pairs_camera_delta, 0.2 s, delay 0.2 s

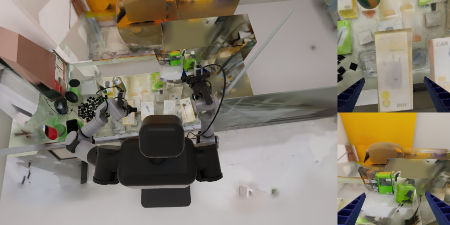R 144 -272 1052, -20 -84 50, 98 -20 6, 103. L -290 -18 1182, -1 -5 100, 100 -1 1, 103. Camera 1206, 1 -30 -95

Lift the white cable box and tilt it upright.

L: position x=+0 y=+7 z=+56 rotation rx=-1.1 ry=-0.2 rz=+0.0
